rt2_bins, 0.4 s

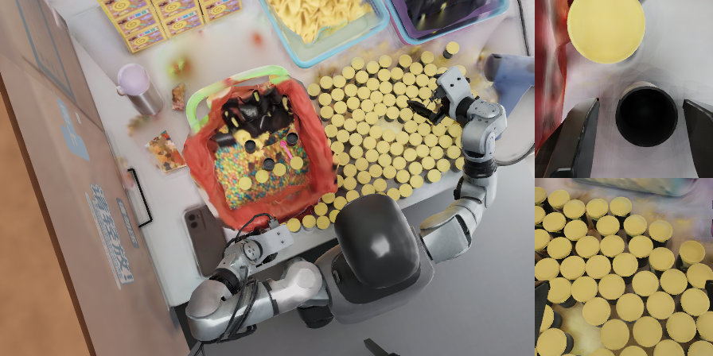R 304 -270 170, 71 34 -62, 38 -92 -8, 82. L 106 165 28, 3 -41 -91, -100 -7 0, 44. Camera 84 178 1325, 13 -5 -99, -34 -94 0

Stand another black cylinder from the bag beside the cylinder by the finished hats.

0 128 128 128 128 128 128 0 128 128 128 128 128 128 112
